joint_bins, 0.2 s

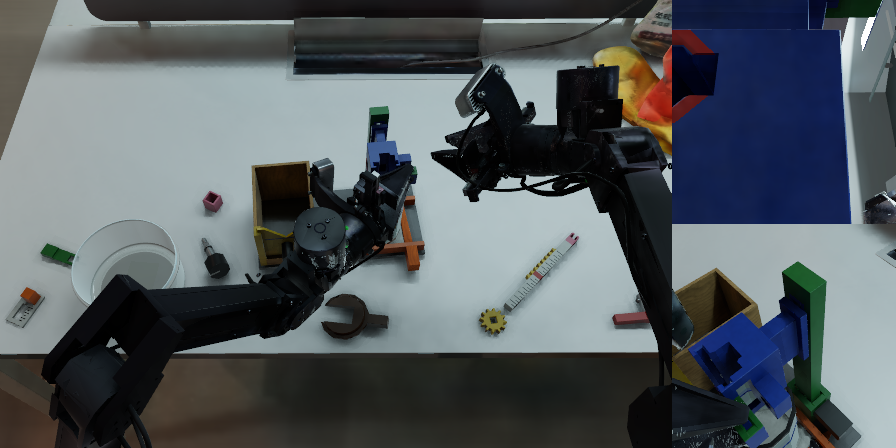R joints 6 109 106 -41 -45 -28, 479 -115 244, 39 76 -52, 85 -52 -12, 33. L joints -39 121 70 50 -3 -89, 474 -66 177, 81 -58 -2, 2 -1 100, 35. Camera -4 -5 852, 51 4 -86, 6 -100 0

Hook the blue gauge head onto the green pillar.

128 128 128 128 128 128 100 128 128 128 127 128 128 101
